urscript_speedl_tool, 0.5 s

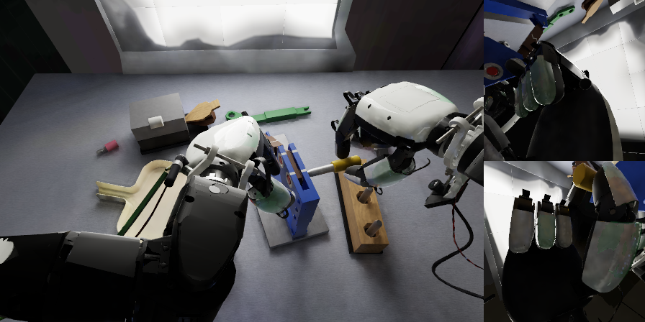R 141 366 245, -80 59 -10, 24 17 -95, 15, tips 47 92 67, 47 51 70, 23 73 8, 36 71 -7, 49 71 -22. L 39 368 215, 81 55 21, -26 1 97, 28, tips 28 -100 76, 28 -44 79, 18 -73 13, 35 -70 1, 50 -70 -13. Camera 500, -3 82 57, 100 4 0

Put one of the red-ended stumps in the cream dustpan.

speedl(in_tool([-0.006, 0.001, 0.008, 0.00, 0.00, 0.00]), a=5) # right
rq_move(255) # right
set_thumb([0.000, 0.000, 0.000]) # right
set_index([0.000, 0.000, 0.000]) # right
set_middle([0.000, 0.000, 0.000]) # right
set_ring([0.000, 0.000, 0.000]) # right
set_little([0.000, 0.000, 0.000]) # right
speedl(in_tool([-0.001, -0.002, 0.002, 0.01, -0.01, -0.01]), a=5) # left
rq_move(186) # left
set_thumb([0.000, 0.000, 0.000]) # left
set_index([0.000, 0.000, 0.000]) # left
set_middle([0.000, 0.000, 0.000]) # left
set_ring([0.000, 0.000, 0.000]) # left
set_little([0.000, 0.000, 0.000]) # left
